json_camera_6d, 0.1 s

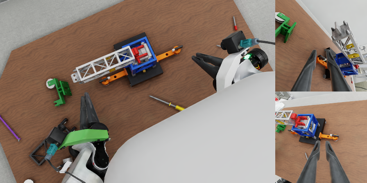R 128 -73 681, -65 -46 61, 75 -53 39, 10. L -119 19 729, -21 -90 38, 53 -43 -73, 17. Camera 817, 0 -17 -99
{"right": {"position": [0.128, -0.073, 0.681], "rotation": [-0.142, -0.707, -0.693, 0.748, -0.535, 0.392], "gripper": 0.010}, "left": {"position": [-0.119, 0.019, 0.729], "rotation": [-0.818, -0.045, -0.573, 0.534, -0.429, -0.728], "gripper": 0.017}}

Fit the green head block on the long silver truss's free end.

{"right": {"position": [0.137, -0.076, 0.681], "rotation": [-0.155, -0.689, -0.708, 0.745, -0.552, 0.375], "gripper": 0.010}, "left": {"position": [-0.123, 0.019, 0.730], "rotation": [-0.794, -0.082, -0.602, 0.572, -0.436, -0.695], "gripper": 0.017}}
